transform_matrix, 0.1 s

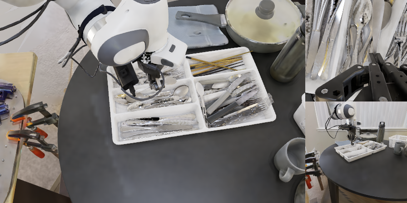R 532 158 91, 3 0 -100, -31 95 -1, 6. Camera 517 -243 766, 1 45 -89, 100 -6 -2
matrix: -0.950 -0.312 0.026 0.532 -0.312 0.950 0.003 0.158 -0.026 -0.005 -1.000 0.091; gripper: 0.006

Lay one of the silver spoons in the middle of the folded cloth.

matrix: -0.972 -0.235 -0.004 0.508 -0.235 0.972 0.000 0.172 0.004 0.001 -1.000 0.154; gripper: 0.000
